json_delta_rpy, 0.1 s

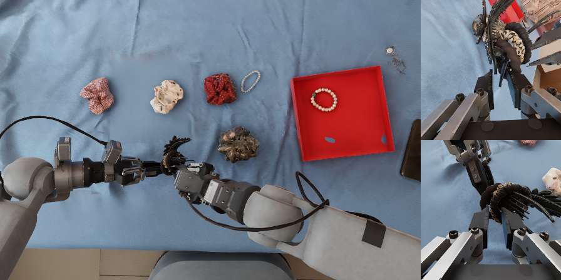R 422 111 137, 23 64 -74, 94 -34 -1, 18. L 427 149 104, 5 -90 -44, -47 -41 78, 16. Camera 459 -1 855, 5 4 -100, 1 -100 -4

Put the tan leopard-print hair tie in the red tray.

{"right": {"position": {"x": 0.1, "y": -1.2, "z": 0.7}, "grip": 0.15}, "left": {"grip": 0.00}}
